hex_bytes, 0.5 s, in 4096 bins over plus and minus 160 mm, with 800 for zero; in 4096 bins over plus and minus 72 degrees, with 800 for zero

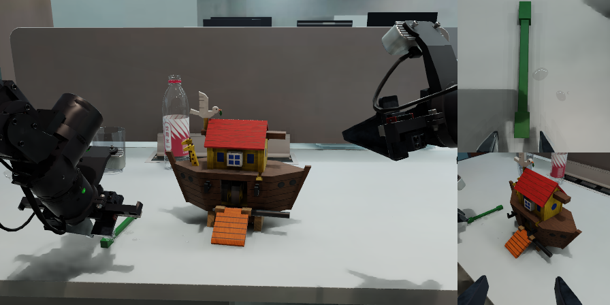R 160 102 461, -60 32 73, 78 1 63, 49. L -192 276 563, 12 77 63, 98 0 -19, 29. Camera 306, 0 26 96, 100 0 0

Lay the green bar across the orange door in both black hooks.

8008008008008008006D47C67FC8B3800800800ADD
